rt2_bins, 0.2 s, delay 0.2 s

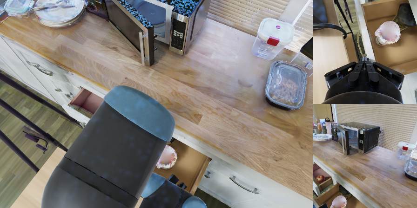R 183 -239 -82, 12 30 -95, 97 -25 5, 1. Camera 81 -239 879, 39 23 -89, 51 -86 0

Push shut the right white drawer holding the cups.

0 136 128 128 132 125 114 254
